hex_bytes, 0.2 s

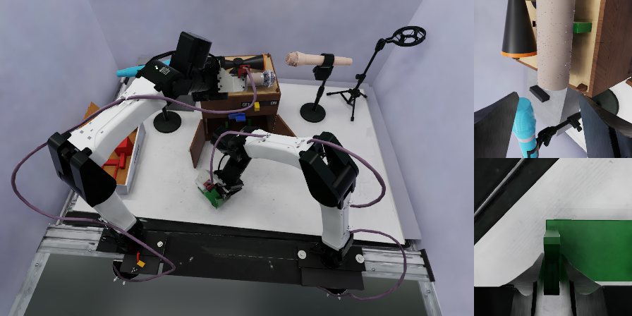R -27 785 344, -45 76 -46, -65 7 75, 12. L -73 528 606, 39 58 72, 10 75 -66, 57. Camera 849, 2 85 53, 100 -2 0

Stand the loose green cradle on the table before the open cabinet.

71383171E6DE813943FF3800800800800800800545
